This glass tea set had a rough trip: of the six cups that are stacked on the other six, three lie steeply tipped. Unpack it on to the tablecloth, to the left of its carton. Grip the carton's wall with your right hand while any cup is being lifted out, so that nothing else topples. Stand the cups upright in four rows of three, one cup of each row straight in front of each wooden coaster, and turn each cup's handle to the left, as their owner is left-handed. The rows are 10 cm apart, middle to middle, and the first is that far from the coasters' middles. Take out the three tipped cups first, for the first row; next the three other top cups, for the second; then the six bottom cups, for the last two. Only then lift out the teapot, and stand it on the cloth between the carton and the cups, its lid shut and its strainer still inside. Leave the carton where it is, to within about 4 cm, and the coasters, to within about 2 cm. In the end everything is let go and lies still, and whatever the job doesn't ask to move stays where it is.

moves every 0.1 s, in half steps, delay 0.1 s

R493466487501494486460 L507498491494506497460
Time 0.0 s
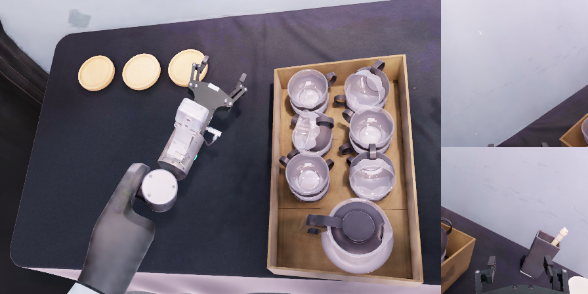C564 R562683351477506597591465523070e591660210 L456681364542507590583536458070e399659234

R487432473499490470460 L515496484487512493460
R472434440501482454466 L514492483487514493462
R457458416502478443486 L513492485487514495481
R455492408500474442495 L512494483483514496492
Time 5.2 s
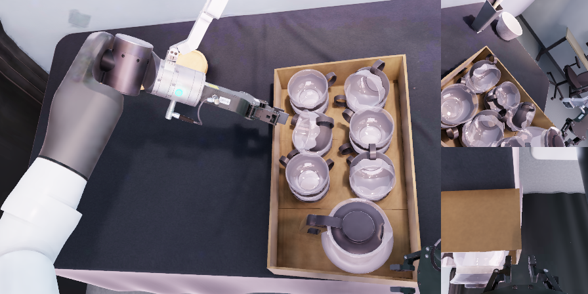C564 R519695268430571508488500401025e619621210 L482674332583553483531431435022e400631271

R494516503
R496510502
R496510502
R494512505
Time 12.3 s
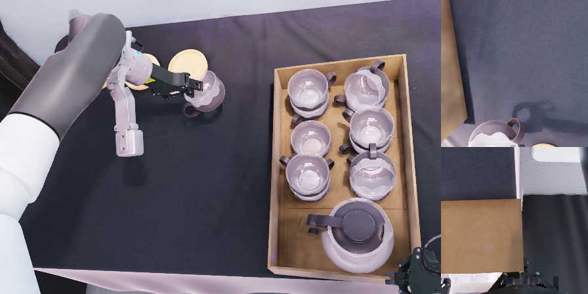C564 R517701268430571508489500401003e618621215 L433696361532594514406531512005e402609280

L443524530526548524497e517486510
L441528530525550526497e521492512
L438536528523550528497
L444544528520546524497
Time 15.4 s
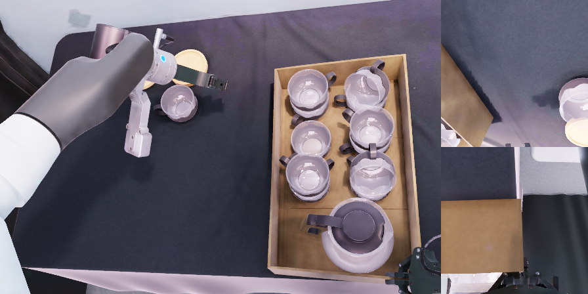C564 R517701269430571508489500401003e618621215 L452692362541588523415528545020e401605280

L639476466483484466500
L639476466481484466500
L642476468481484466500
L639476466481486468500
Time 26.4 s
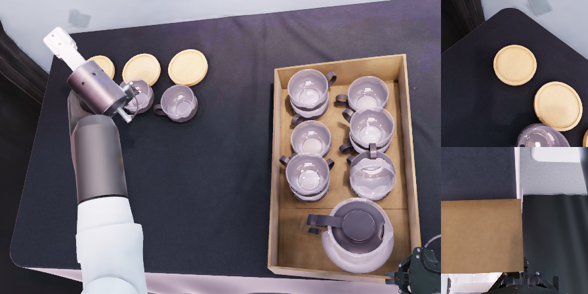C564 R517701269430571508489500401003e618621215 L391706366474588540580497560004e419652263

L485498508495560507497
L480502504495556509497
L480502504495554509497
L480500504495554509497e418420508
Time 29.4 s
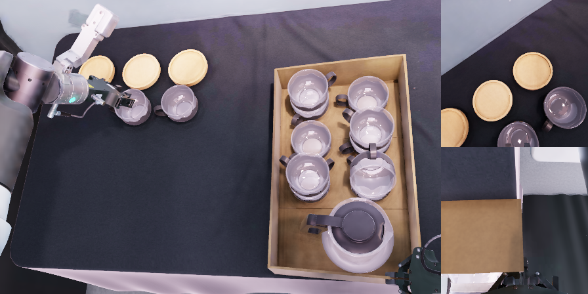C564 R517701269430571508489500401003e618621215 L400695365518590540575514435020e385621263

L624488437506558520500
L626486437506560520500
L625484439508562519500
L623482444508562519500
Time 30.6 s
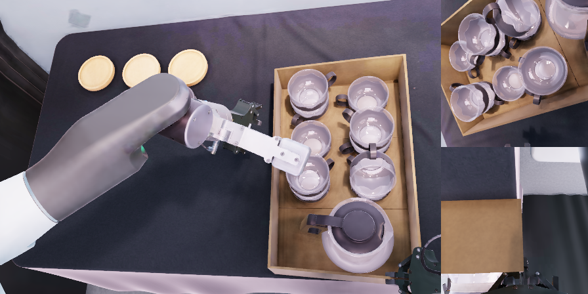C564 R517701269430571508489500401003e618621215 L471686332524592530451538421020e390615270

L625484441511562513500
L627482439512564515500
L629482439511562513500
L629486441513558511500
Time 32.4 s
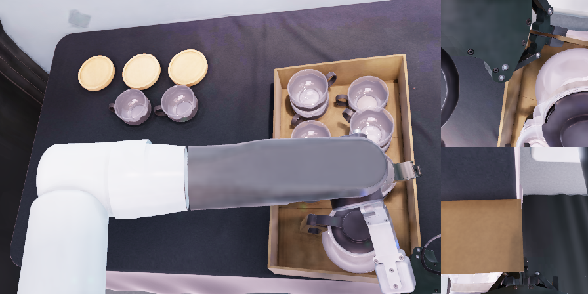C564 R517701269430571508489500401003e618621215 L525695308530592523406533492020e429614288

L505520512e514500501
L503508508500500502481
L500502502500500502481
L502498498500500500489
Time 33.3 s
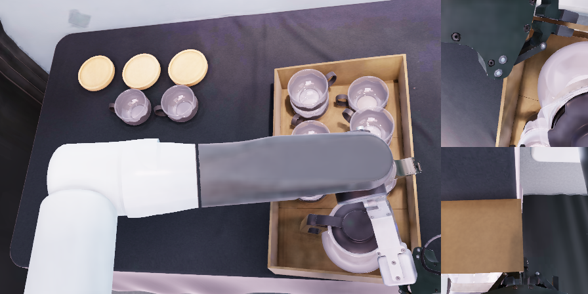C564 R517701269430571508489500401003e618621215 L526698311529593523406532492006e431614288

L502436502498498500496
L500418504496496500496
L505442506
L504478504
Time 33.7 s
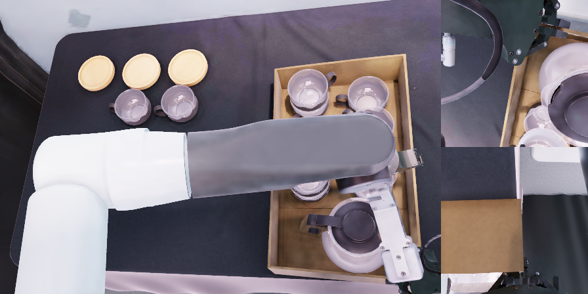C564 R517701269430571508489500401003e618621215 L525688310528594521405531489006e430610288

hold
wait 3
L488462501496496498496
L474426503492492499496
L433430517478478498496
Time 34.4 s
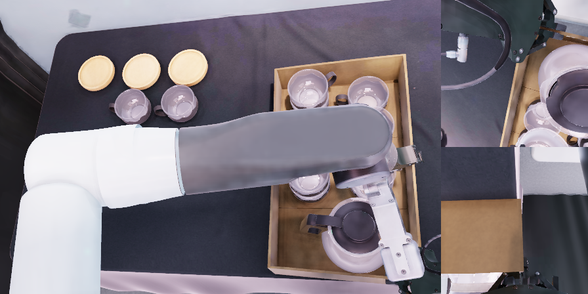C564 R517701269430571508489500401003e618621215 L524683310528594519406530487006e427608288

L394456521466466497496e414464484
L370494527459456496496e399478474
L368512529459454494496
L370526525455454488496
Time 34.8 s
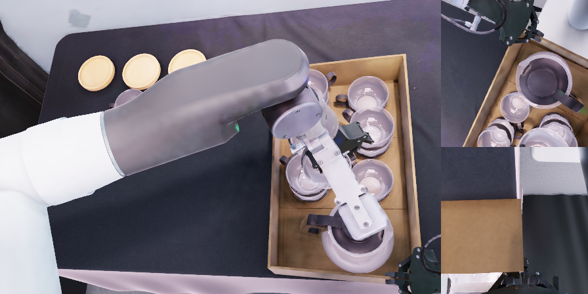C564 R517701269430571508489500401003e618621215 L504676312528596501413526458006e412603285

L376526522454454484496
L378526524458454482496e423510451
L380528522460454480496e431506453
L372534525462454478496
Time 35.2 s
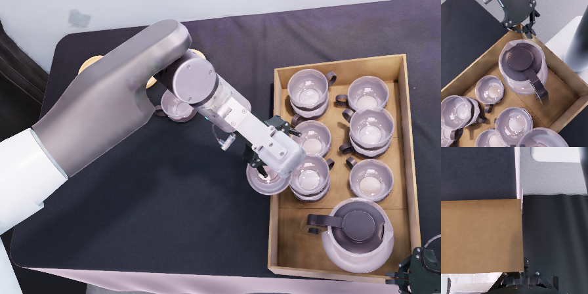C564 R517701269430571508489500401003e618621215 L480680315543588481434516427006e395607276

L369540521463454475496
L383570518465454473496
L401594518467456471496
L436606506476470480496
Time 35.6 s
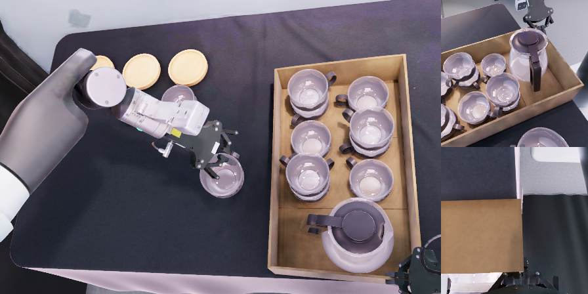C564 R517701269430571508489500401003e618621215 L457689319566572477462505408006e387613268

L470602503487482489496
L500570500495492492496
L500552500e525518514
L502530502e517504514
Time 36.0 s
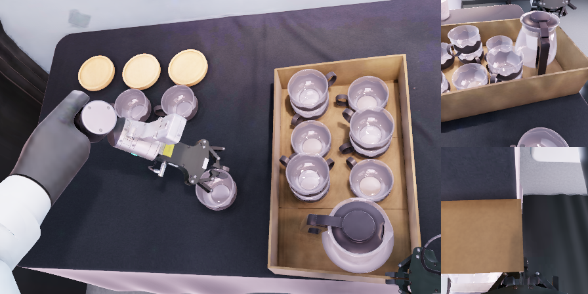C564 R517701269430571508489500401003e618621215 L451706320574564479473500404006e391623268

L498522500
L500508504
L500504502
hold
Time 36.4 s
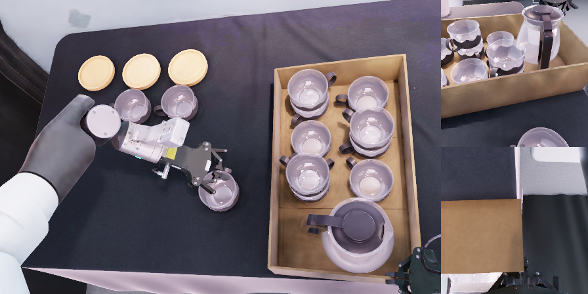C564 R517701269430571508489500401003e618621215 L451710320574564479473500404006e393624269

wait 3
L500500502500500500516
L500500502500500500516
L500500500500500500513
hold
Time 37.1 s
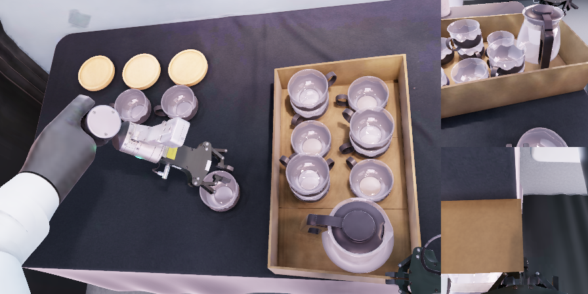C564 R517701269430571508489500401003e618621215 L451710320574564480473500404018e393624269

hold
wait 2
L494478501
L488456503
L484446500500492504500
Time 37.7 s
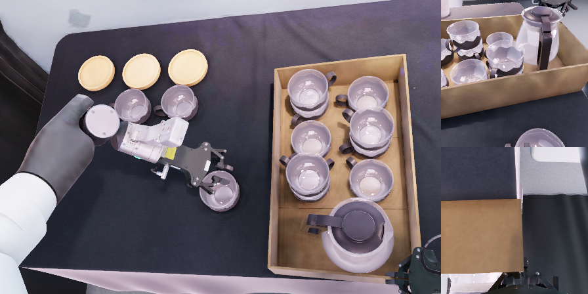C564 R517701269430571508489500401003e618621215 L450708320574564479473499404020e391622268

L485450493499482508500
L488468477497470512500
L493484469497460514500
L494492456497454514500
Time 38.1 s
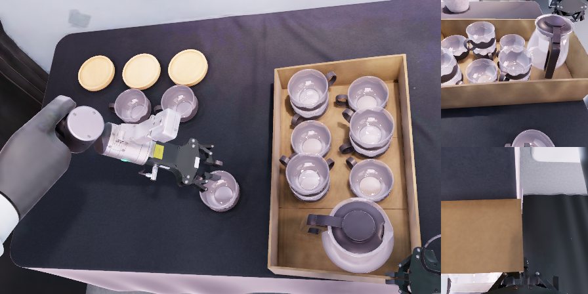C564 R517701269430571508489500401003e618621215 L448700319572569492491497400020e381614260

L496494456497448514500
L497496454497446512500
L499498452499446510500
L499502450499448506500
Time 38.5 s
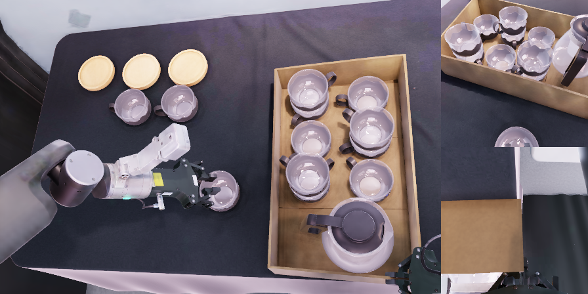C564 R517701269430571508489500401003e618621215 L446700312562576518531498405020e370607244

L499502452500450502500
L497504450502450500500
L499506448502452500500
L502506462500472500500
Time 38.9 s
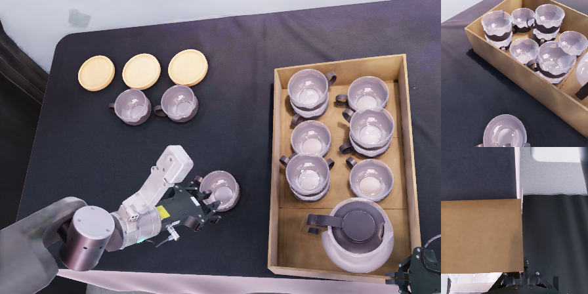C564 R517701269430571508489500401003e618621215 L445700305549576542565501424020e366604233

L506504479
hold
hold
hold
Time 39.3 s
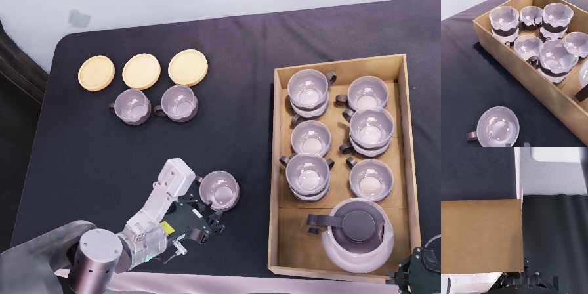C564 R517701269430571508489500401003e618621215 L446701301546576545570500429020e366604232

L520512518498498500500
L535522531498494500500
L544522534
L526512520
L515516513502498500500
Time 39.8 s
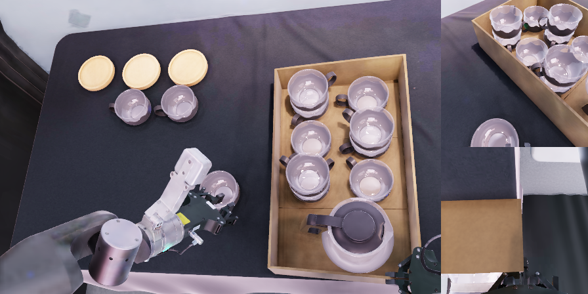C564 R517701269430571508489500401003e618621215 L451704306545577546572499431020e368608239

L511522513
L513524509
L507516505
L504516504
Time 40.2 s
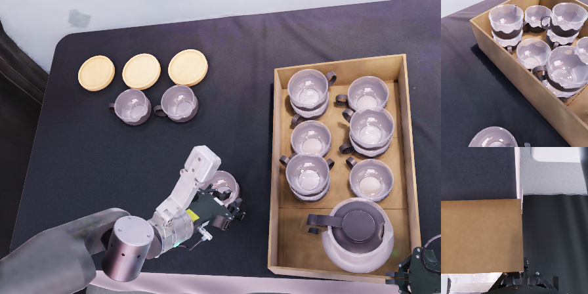C564 R517701269430571508489500401003e618621215 L453708308544576547573500432020e370611243

L502516504
L502514502
L500508500500500500481
L500502500500500500481
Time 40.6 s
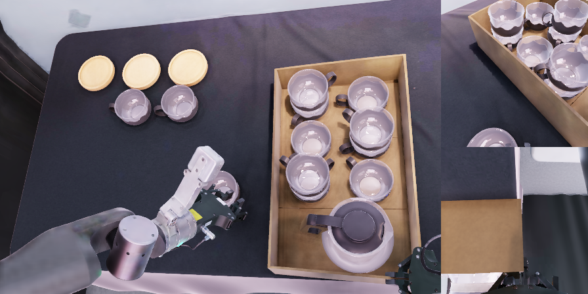C564 R517701269430571508489500401003e618621215 L454710309544576547573500432016e371612245

L500502500500500500489
hold
hold
hold
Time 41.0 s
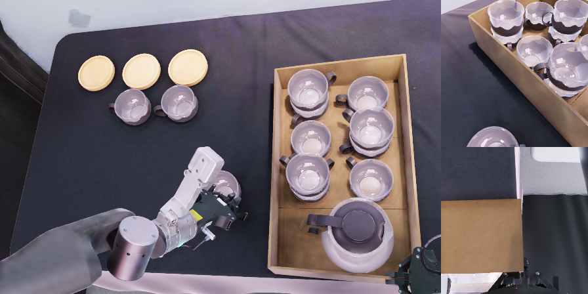C564 R517701269430571508489500401003e618621215 L454710308544576547573500432006e371613245

L500490500
L500480500
L500482502
L503488506
L502494504
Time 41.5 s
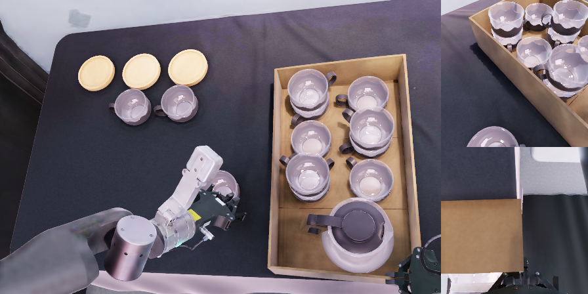C564 R517701269430571508489500401003e618621215 L454709308544577547573500432006e371612244

L502494502
L502494502
hold
hold
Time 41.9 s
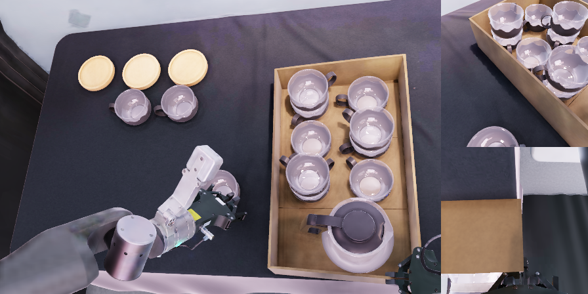C564 R517701269430571508489500401003e618621215 L454708308544577547573500432006e370611243

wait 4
L481472514498498500496
L465442528498494500496
L430440561502488502496
L407458578500484502496
L386478590500480504496
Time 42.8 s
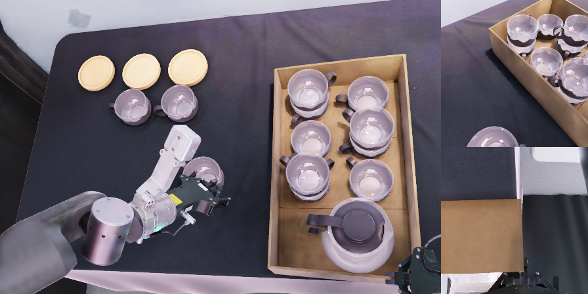C564 R517701269430571508489500401003e618621215 L445700315542578547576498435006e368607239

L384484592500480502496
L384490588498478502496
L382490590498476504496
L388490589498478504496
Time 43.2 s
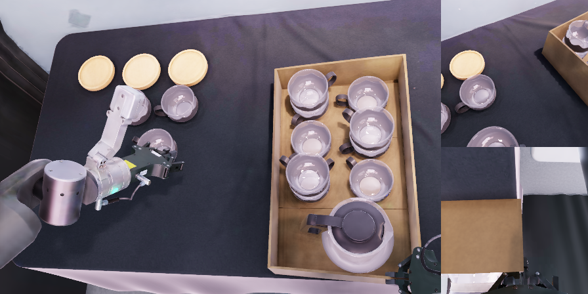C564 R517701269430571508489500401003e618621215 L422697332534579551585499447006e368605239

L390488589498478502496
L388488589498478502496
L388490587498478502496
L388492587498478502496e525526550
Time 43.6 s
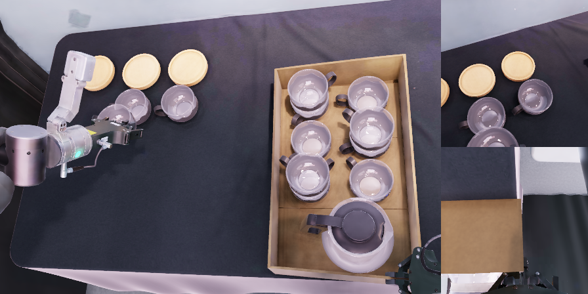C564 R517701269430571508489500401003e618621215 L400695349525581554592499460006e371607245

L390494587498480500496e534530559
L405516576498482500496
L412532565496484502496
L446554542498488502496
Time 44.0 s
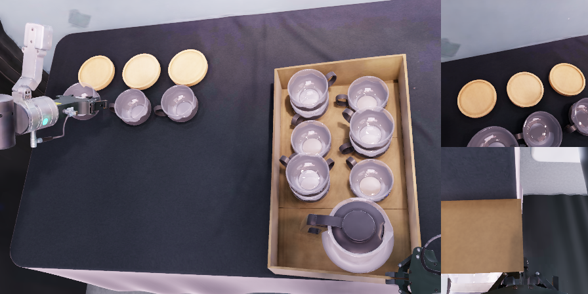C564 R517701269430571508489500401003e618621215 L380695365517581555596498472006e377612256

L466572521498492502496
L488570501
L494554497
L498534496
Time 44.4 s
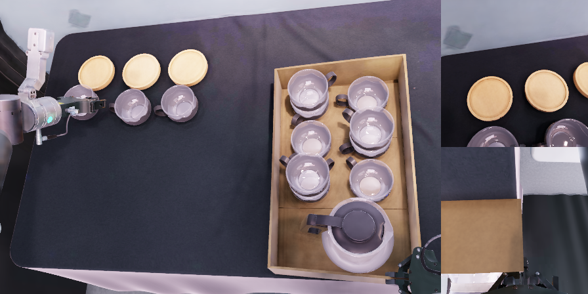C564 R517701269430571508489500401003e618621215 L374706370515582556597499476006e387619265

L498526496
L498514498
L498508496
L500504498
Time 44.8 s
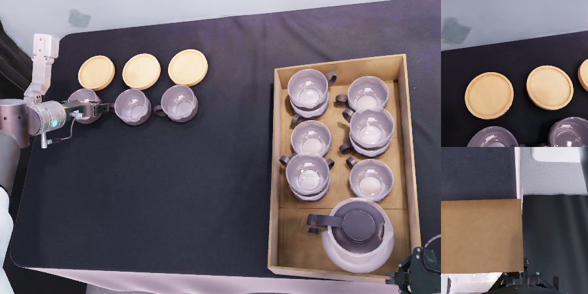C564 R517701269430571508489500401003e618621215 L374710370515582555597499476006e389622267

L500504498
L498504498
L498504498
L498504498
L500504498
L500504498
L498504498
L498504498
L500504498
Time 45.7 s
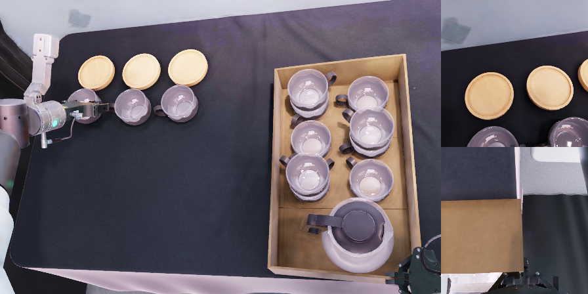C564 R517701269430571508489500401003e618621215 L374710370515582555597499477006e389622267

L500504496
L498504496500500500516
L498504498500500500516
L498504498498500500513
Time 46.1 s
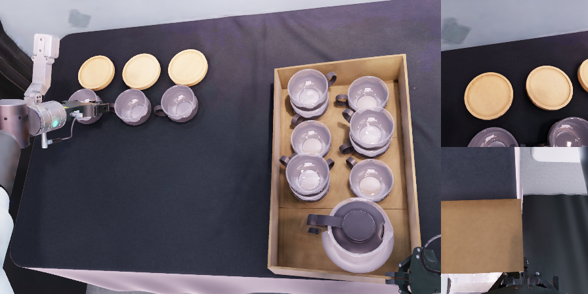C564 R517701269430571508489500401003e618621215 L374710370515582555597498476012e389622267

L500504498
L500504498
hold
hold
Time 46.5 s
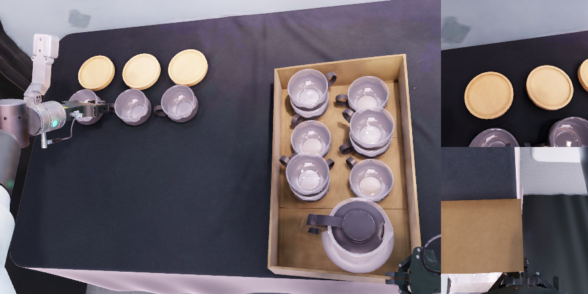C564 R517701269430571508489500401003e618621215 L374710370515582555597498477020e389621267

L497476494
L497450490
L529434487499510506500
L563432484497518512500
L613448481493534515500
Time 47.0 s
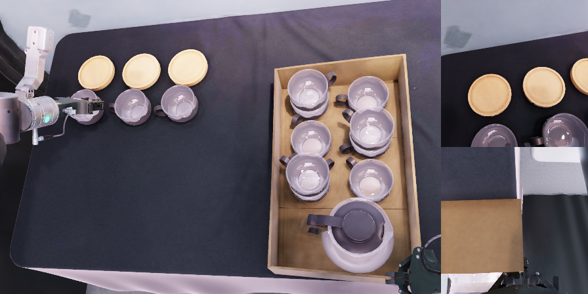C564 R517701269430571508489500401003e618621215 L377701367513584553596501473020e383615262

L632466477490542519500
L645478478488546521500
L645478478488550521500
L648478477488554519500
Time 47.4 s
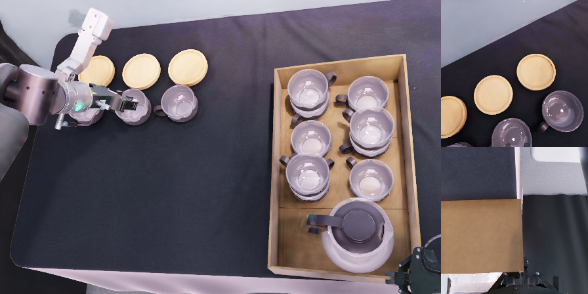C564 R517701269430571508489500401003e618621215 L402695363515590542584512446020e381609263

L645480480488554517500e541488546
L645480480487556515500e551488551
L649480479487558513500
L645480478487558513500
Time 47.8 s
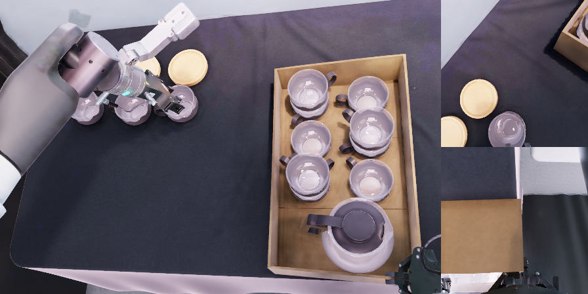C564 R517701269430571508489500401003e618621215 L431691357517595526555513417020e390605272

L641480478487558511500
L637480480489556509500
L637480482489554509500
L639482480490552505500
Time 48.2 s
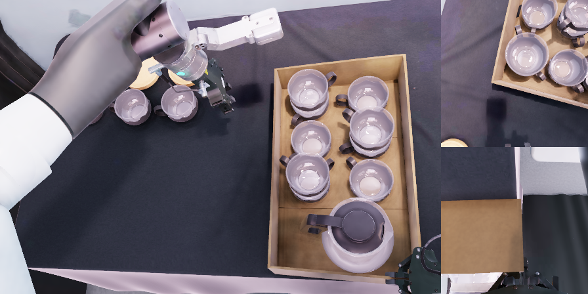C564 R517701269430571508489500401003e618621215 L460687352518598510516507402020e407600283

L639480480490550503500e614496533
L619484482492540503500
L607488485494532501500
L560496492496516500500
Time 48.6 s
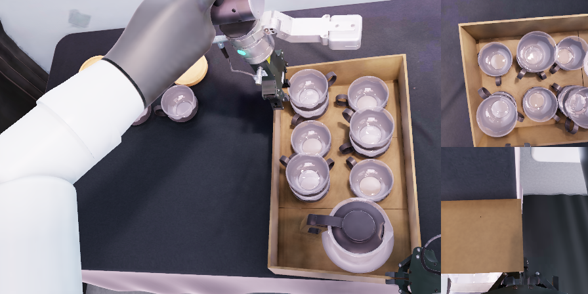C564 R517701269430571508489500401003e618621215 L485683348517599498483501401020e427599289

L520500498
L496502502
L496504500
L498504500
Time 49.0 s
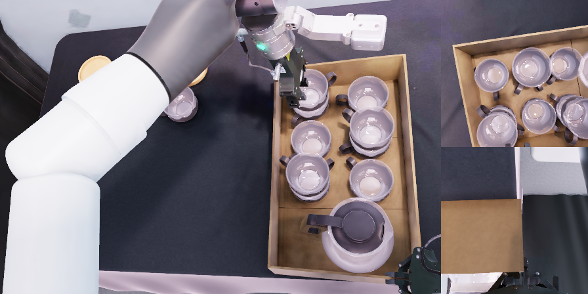C564 R517701269430571508489500401003e618621215 L491683347517598496479499402020e434599289

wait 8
L502530500
L504560500
L503560494
L504548496
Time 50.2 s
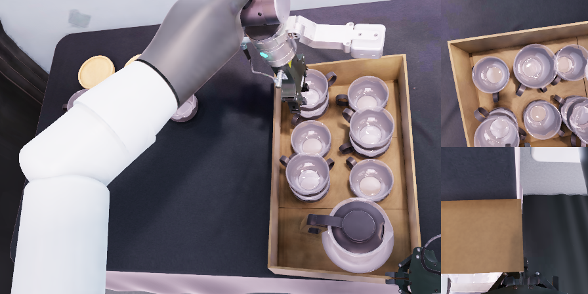C564 R517701269430571508489500401003e618621215 L491690348517599496479500402020e435603289

L504544500
L502538498
L502528498
L500512500500500498480
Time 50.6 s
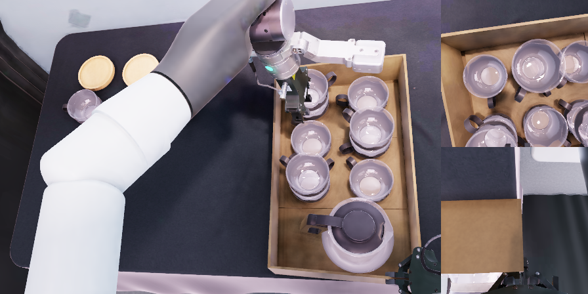C564 R517701269430571508489500401003e618621215 L491698347517599496479499402020e437608289

L500504500500500500480
L500500500500500500490
hold
hold
